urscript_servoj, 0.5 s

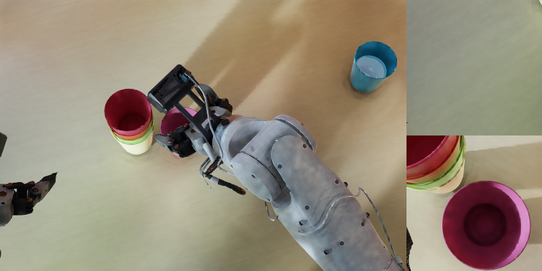R joints -62 -77 67 -91 -70 -7 56, 552 -85 129, 66 39 -65, 51 -86 0, 102. L joints 70 -69 -79 -103 60 -15 -59, 522 179 174, 66 -39 -64, -52 -86 0, 102. Camera 179 -12 1037, 34 -10 -94, -29 -96 0
servoj([-1.0845, -1.3456, 1.1731, -1.5912, -1.2238, -0.1206, 0.9690]) # right
rq_move(38) # right
servoj([1.2244, -1.2078, -1.3810, -1.7908, 1.0477, -0.2667, -1.0333]) # left
rq_move(38) # left

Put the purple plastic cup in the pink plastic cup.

servoj([-1.1061, -1.3490, 1.1521, -1.4717, -1.2526, -0.1428, 0.8324]) # right
